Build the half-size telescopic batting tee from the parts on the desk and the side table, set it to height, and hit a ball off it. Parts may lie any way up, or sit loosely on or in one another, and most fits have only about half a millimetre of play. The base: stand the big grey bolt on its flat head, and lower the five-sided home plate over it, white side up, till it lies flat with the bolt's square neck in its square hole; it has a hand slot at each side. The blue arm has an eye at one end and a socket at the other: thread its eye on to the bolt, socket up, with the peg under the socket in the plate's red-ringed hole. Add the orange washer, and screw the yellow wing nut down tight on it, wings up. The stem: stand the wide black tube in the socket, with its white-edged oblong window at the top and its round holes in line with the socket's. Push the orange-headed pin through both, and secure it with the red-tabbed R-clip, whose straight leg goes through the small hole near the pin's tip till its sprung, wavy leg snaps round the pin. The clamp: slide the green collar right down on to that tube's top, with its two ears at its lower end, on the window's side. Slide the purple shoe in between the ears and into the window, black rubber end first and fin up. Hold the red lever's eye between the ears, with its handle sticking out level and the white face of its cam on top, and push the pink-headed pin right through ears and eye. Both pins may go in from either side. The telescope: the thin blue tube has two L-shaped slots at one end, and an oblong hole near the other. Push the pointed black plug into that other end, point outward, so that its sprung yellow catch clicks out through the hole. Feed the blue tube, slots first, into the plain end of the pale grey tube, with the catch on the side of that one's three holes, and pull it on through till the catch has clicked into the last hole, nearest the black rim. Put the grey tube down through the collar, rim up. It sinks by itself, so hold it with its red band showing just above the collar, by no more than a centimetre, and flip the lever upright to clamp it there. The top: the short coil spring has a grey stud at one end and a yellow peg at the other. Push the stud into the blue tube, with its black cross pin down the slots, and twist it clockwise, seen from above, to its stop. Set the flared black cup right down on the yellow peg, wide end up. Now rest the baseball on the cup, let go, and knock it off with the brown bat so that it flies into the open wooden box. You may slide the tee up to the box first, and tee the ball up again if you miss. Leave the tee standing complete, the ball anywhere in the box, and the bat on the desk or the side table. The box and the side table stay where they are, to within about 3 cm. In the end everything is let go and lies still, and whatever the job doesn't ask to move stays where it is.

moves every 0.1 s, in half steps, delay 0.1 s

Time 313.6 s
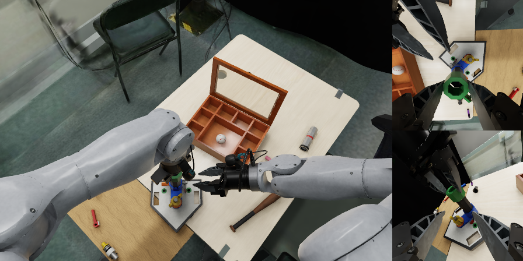C562 R501694315407536509530556577053e608613286 L485692319502600501432502427044e432601268

L496494497
L496496499
hold
hold
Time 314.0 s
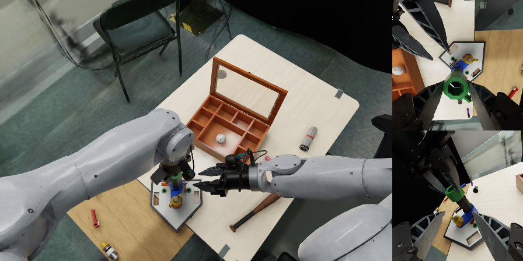C562 R501694315407536509530556577053e608613286 L485692318502600501432502427044e432601268

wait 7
L498504500
L498508500502500498490
L500512500
L501512496
L501512496
L500512498
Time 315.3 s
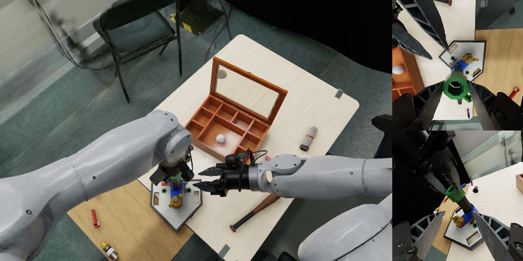C562 R501694315407536509530556577053e608613286 L485693318502600502432503427044e431601267

L500510498
L502506498
L502504498
L502504498
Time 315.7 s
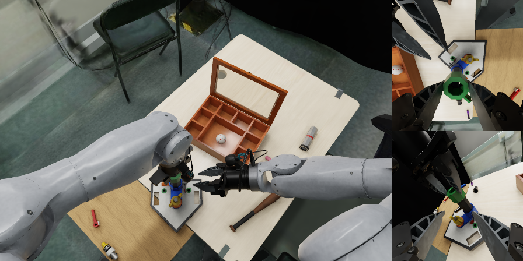C562 R501694315407536509530556577053e608613286 L485694318502600502432503427044e431602267

L502504498
L502504498
L502504498
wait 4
L500508500
L500516500
L500518500
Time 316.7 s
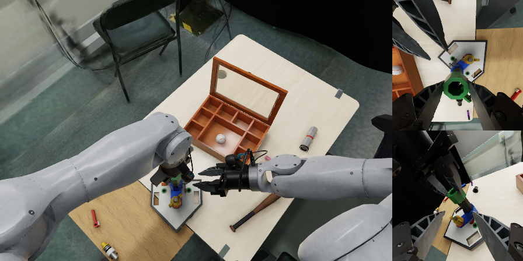C562 R501694315407536509530556577053e608613286 L485695318502600502432503427044e432602267

L500516500
L500512500
L500512498
L500514500
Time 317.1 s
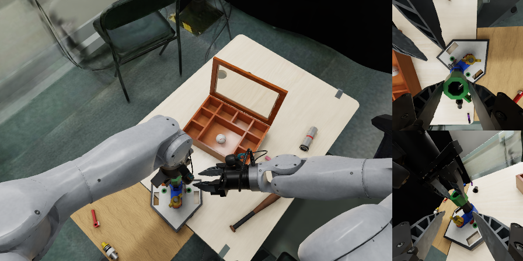C562 R501694315407536509530556577053e608613286 L485698318502600502432503427044e432604267

L500512500
L500506498
hold
hold
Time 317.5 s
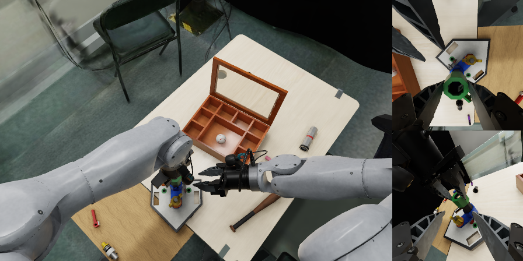C562 R501694315407536509530556577053e608613286 L485699318502600502432503427044e433605267

hold
L500502498500500500514
L500502498500500500514
L500502498500500500512
hold
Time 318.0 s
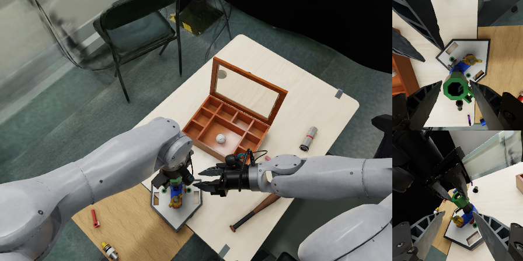C562 R501694315407536509530556577053e608613286 L485700318502600502432503427055e433605267

hold
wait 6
L500486502
L498472500
L490450498
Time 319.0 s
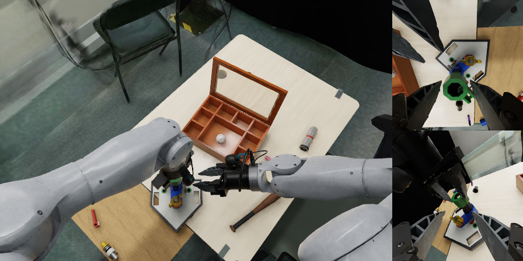C562 R501694315407536509530556577053e608613286 L485699318502600501432503427056e432604267

L483438495
L462448487
L445464476
L440474471
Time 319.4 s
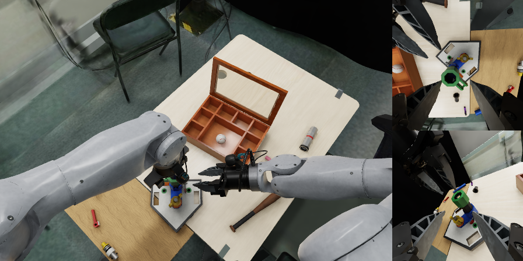C562 R501694315407536509530556577053e608613286 L480689315502600502432503427056e426599264

R489492506500500498466 L440474470e451464467
R478482510503500494466 L439474467e451462463
R473474514505500495479 L436476471
R462468520508502491500 L440478471
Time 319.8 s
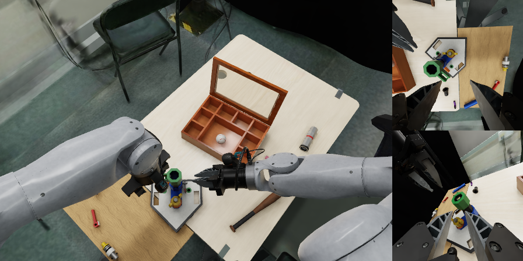C562 R499692316408539510531555578022e608613287 L468685309502600501432503427056e416593257

R449462526510504488500 L440476470
R441452526512502490500 L440476471
R436458528512502490500 L440476471
R434466529512502488500 L440476470
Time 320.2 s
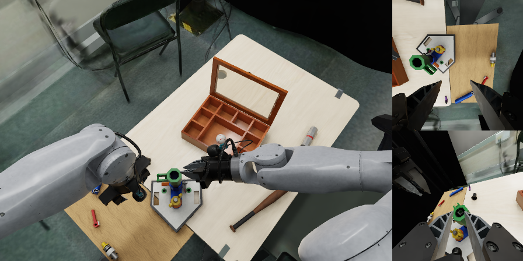C562 R490687321413547515539546580020e607613289 L457681302503600502432503427056e407589248

R428464530512502488500 L440476470
R450472520507502493500 L460484483
R448478520509502493500 L462486483
R441492526510502488500 L455482476e482476462
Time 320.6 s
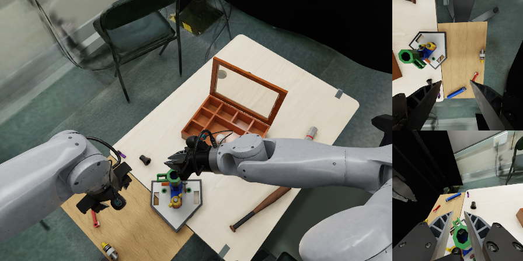C562 R479682326418554520544537582020e601620292 L448677297503600502432503427056e402586239

R424484530512502488500 L446480472e479474454
R448486521507502493500 L464484486
R448500518507502493500 L477488490
R445522527510504488500 L479490490
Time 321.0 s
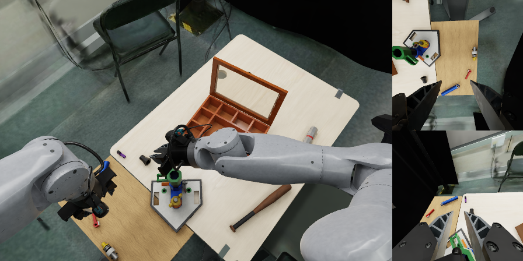C562 R469682331424559526549527583020e592628295 L440674293502600502432503427056e399583232

R429522524510502488500 L474490487
R451510514505500493500 L481492493
R457518513505500495500 L490496496
R458540521508502489500 L498498500
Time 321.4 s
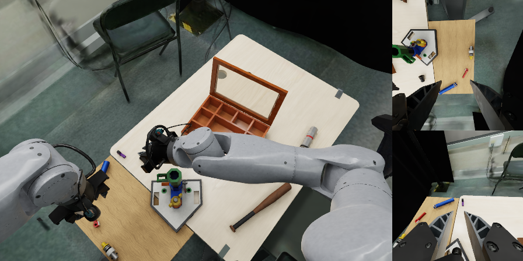C562 R459686335429563530552518584020e581635297 L436673291503600502432503427056e397582228

R448550520508504489500 Le503488505
R461528512503502494500 Le503486505
R468534507503500494500 L498496502
R469552515505502493500 L500496502
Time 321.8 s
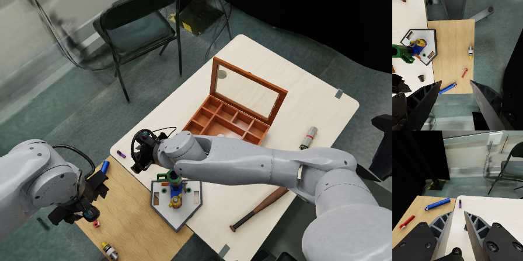C562 R452694339434567535554511583020e570639298 L436673291502600502432503426056e398581228

R463564512505502493500
R473538505
R477536504501500496500
R480542509503500496500
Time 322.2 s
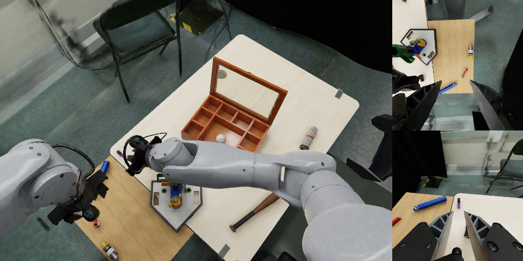C562 R447705341437568537556506583020e562642298 L436673291502600502432503426056e398581228

R481544507503500496500
R483536503503500496500
R485528504
R489514502
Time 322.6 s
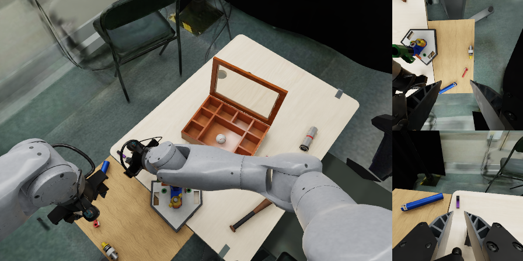C562 R444713342439569539556503583020e556643297 L436673291502600502432503427056e398580228

R493510503500500498500
R493512505
R491514503
R491512503502502498500
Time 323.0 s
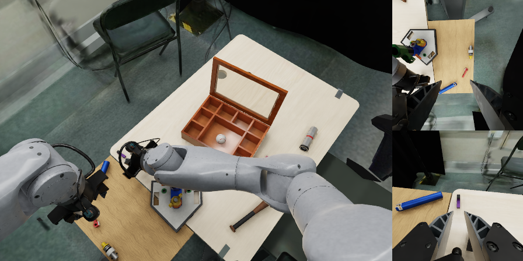C562 R443716342440570539556502583020e553644297 L436673291502600502432503427056e398580228

R491512503
R491512503 Le503490505
R495510503 Le503490505
R496504501
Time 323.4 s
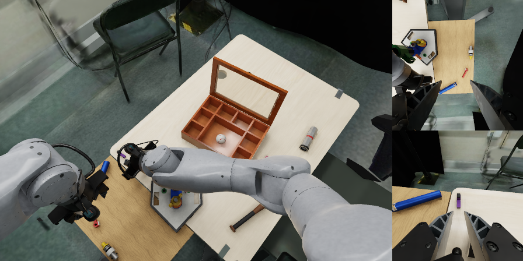C562 R442719343441570540557501582020e550644296 L436673291502600502432503427056e398580229

hold
hold
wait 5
R493508505500500498509
R486516510500498500509
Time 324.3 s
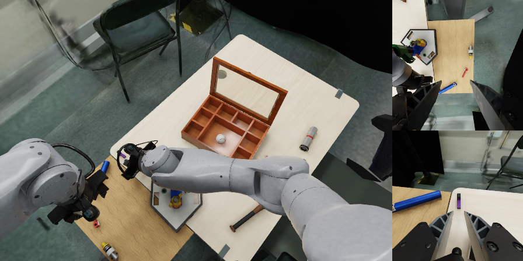C562 R442719343441570540557501582021e549644296 L436673291502600502432503427056e398579229

R484516509500498500506
R493510507
R491506505
R491508505
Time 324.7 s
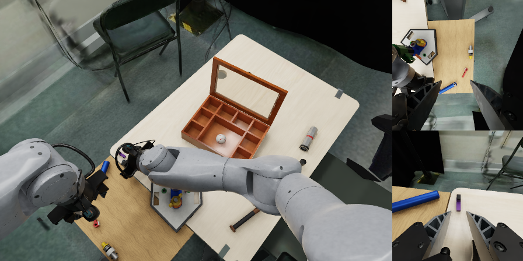C562 R439722345441570540556501583029e545644296 L436673291502600502432503427056e398579229

R491510507
R493508503
R493506503
R491508503
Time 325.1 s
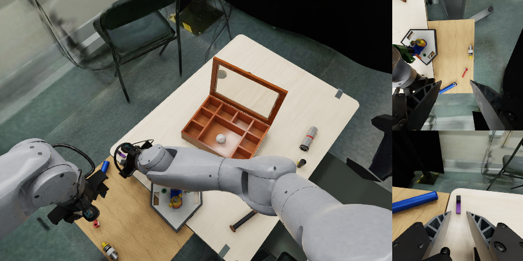C562 R438724346441570540556501583029e542644296 L436673291502600502432503427056e398579229

R495504503
hold
hold
hold
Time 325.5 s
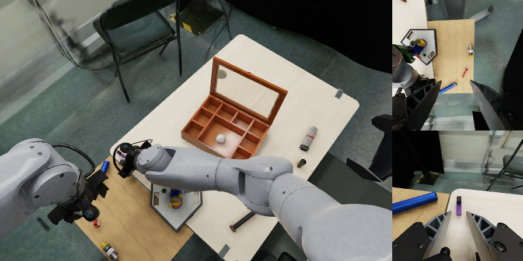C562 R437724346441570540556501583029e541644296 L436673291502600502432503427056e398579229

R500500500500500500471
R500500500500500500471
R500500500500500500484
R500500500500500500492
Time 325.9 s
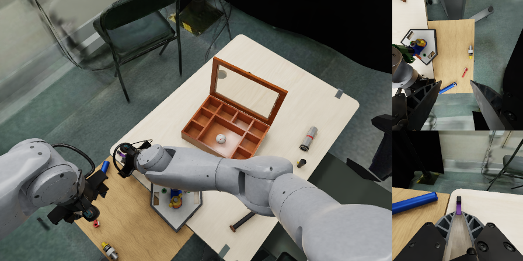C562 R437724346441570540556501583009e541644296 L436673291502600502432503427056e398579229

R500500500500500500492
R500500500500500500492
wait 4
R500492500
R500482500
R500464502
R501452504
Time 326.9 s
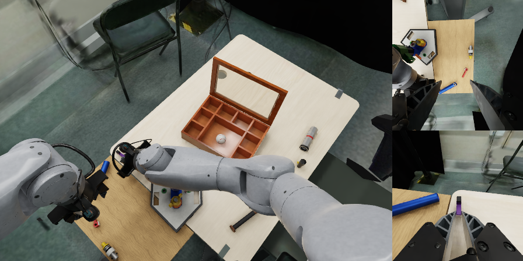C562 R437722346441570539556500583009e542644296 L436673291502600502432503427056e398579229

R501452504
R501458504
R502476502
R502490502
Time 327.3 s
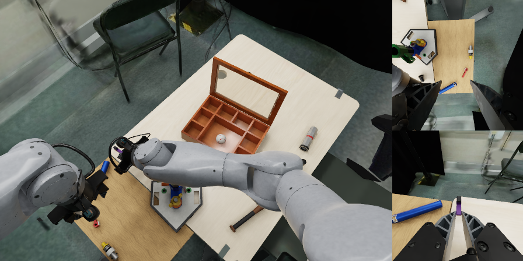C562 R437714346441570540556501583009e546643298 L436673291502600502432503427056e398579229

hold
hold
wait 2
R508496503494506501492 L505504505503502494500
R515490505489512502492 L510508510506504491500
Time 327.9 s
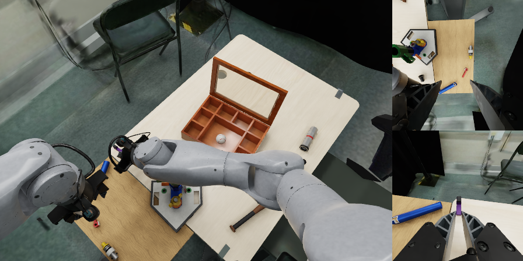C562 R437713346441570540557501582009e547643298 L436673292503600502432504427056e398579228

R527482507483518505492 L515516517511508484500
R536480504476522508492 L521520522516510476500
R541476509474526508492 L521522522519510475500
R543476509472528507492 L523524522519512473500
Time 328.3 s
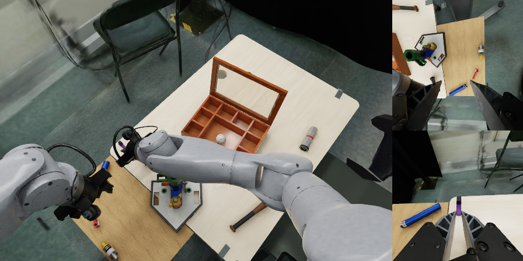C562 R442709348443573538567515573009e551644297 L441676296516598511428520433056e397582226

R541476509472528509492 L525524522519512473500
R543478509472526507492 L523526522519510473500
R543482507472526507492 L525526522517510472500
R541480509472528507492 L523526522517512472500
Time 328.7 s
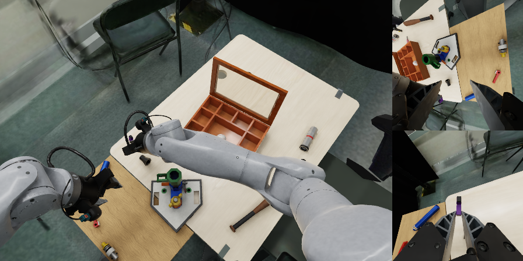C562 R451703349446577533578532553009e556645295 L447680302537590523428544445056e396588222

R541484509472528507492 L522526524519512475500
R539482509474528510492 L523526522519510475500
R541484507474528508492 L525526522517512472500
R539484507472526507492 L525528522517512472500
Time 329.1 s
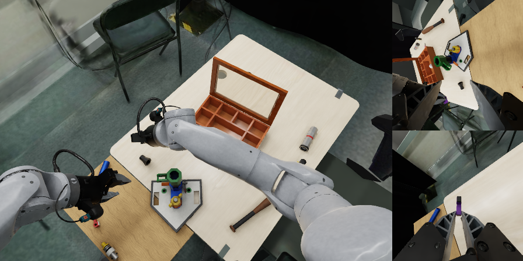C562 R459700351448580528584545529009e559647292 L452683308556577531435564460056e396595222

R536484504472526507492 L524528524519512475500
R534484502472528507492 L527528523517512472500
R527484495472528509492 L527528523517512472500
R524484492474528510492 L524530524519512475500
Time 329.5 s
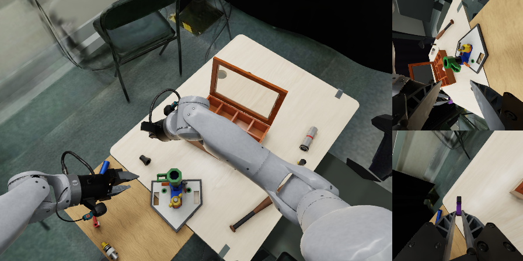C562 R466696352448583521585553502009e561648289 L458687313573559535446581477056e399604227

R522486490474528508492 L525530522517512474500
R520488487472528507492 L525528522516512476500
R517488483472528509492 L519524518511508482500
R517488483472526509492 L514520515508504487500
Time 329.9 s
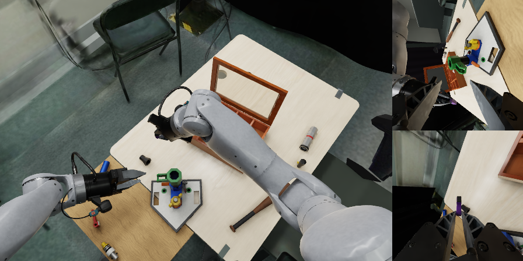C562 R471693350447583516579555475009e562650286 L463691318585540534460592493056e405614235

R516488478472526507492 L507512507505502495500
R514488478472528507492 L502508500
R509488473472528509492
R509490473472528509492e514502488 L498504498
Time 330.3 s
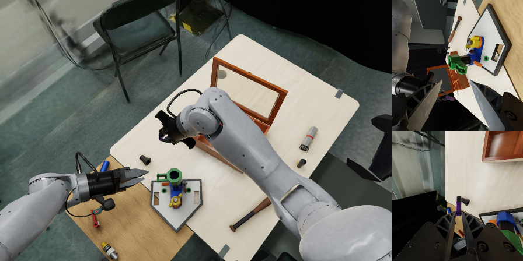C562 R474690346445583510569552449009e563651283 L464693319587535534464593496056e409617238

R505490468472526509492e520500491 L498504498
R508494467473526505492
R504494462473526505492
R499492459472526507492e518504481
